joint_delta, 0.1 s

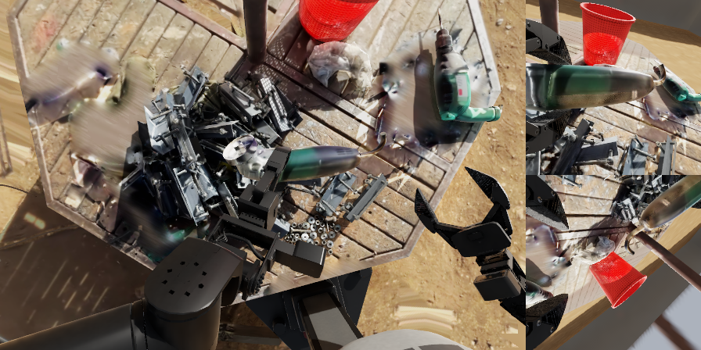R joints 65 -38 0 -131 21 -1 -23, 267 -263 231, 94 13 -30, 31 -67 67, 91. L joints 92 125 49 -138 15 40 18, 371 42 229, 54 -58 -61, -66 15 -73, 62. Camera 343 116 752, 3 -4 -100, -24 -97 3

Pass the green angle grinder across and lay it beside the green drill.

R528493525472588525487501 L513560532537515495492459
